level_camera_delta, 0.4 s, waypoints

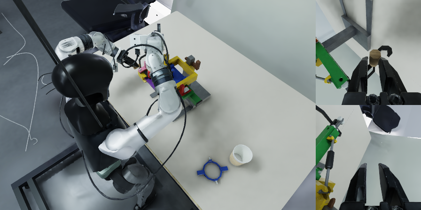R -3 502 621, 2 47 88, -2 -88 47, 16. L -106 707 658, 80 58 -16, -41 71 57, 15. Camera 824, 0 85 52, 100 0 0

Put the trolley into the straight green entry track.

R500500500500500500501 L507500490500500500485
